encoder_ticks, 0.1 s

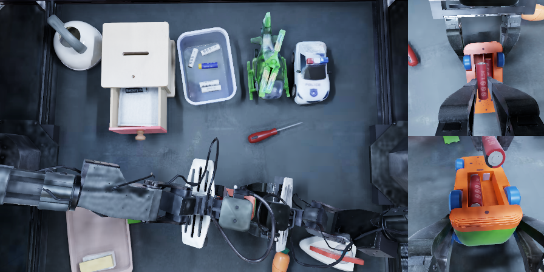R joints 28 12 53 52 -40 -23, -92 -71 46, 13 82 -55, 99 -16 0, 60. L joints -8 13 15 3 29 -5, -79 -30 123, -8 -54 -84, -99 13 1, 13. Camera -11 -10 749, 11 4 -99, 1 -100 -4
2369,2186,2649,2642,1596,1790,60,1954,2198,2213,2080,2378,1994,13

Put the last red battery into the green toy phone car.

2369,2186,2649,2642,1596,1790,19,1954,2223,2215,2081,2352,1994,0
